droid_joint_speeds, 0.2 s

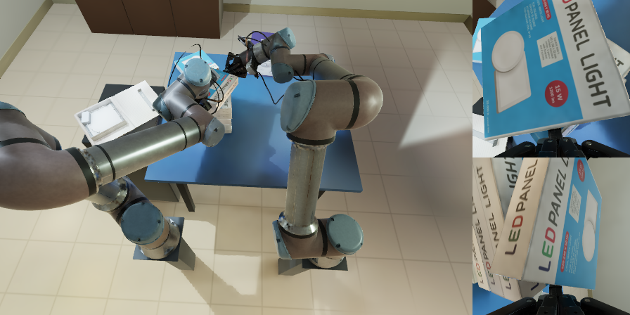R joints 96 -58 85 -129 -39 20, 670 104 214, 5 78 -62, 12 61 78, 0. L joints 49 -100 125 -129 -67 -177, 486 198 218, 42 16 -90, -56 -73 -39, 0. Camera -189 28 986, 49 1 -87, 5 -100 2

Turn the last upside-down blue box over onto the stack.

[0.04, 0.17, -0.39, 0.60, 0.01, -0.49, 1.00, -0.12, 0.07, -0.11, 0.26, 0.09, -0.51, 1.00]
